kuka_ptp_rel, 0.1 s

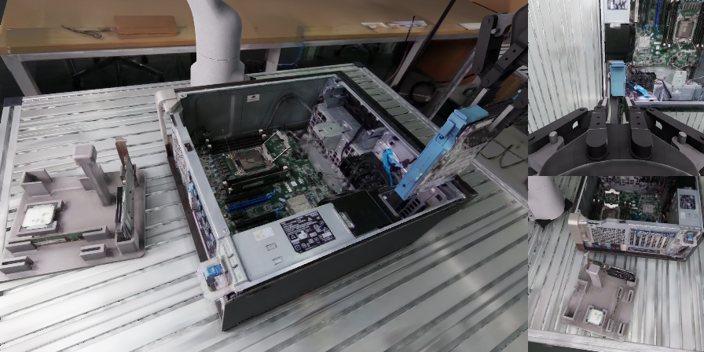R joints 25 0 24 -113 7 115 56, 351 438 345, -7 9 -99, -81 -58 1, 23. Camera 669 199 492, -66 -1 -75, -19 97 15

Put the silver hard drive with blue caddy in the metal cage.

PTP_REL {A1 0.05, A2 0.23, A3 0.05, A4 -1.17, A5 -0.01, A6 1.46, A7 -0.08}
GRIP(8.3)
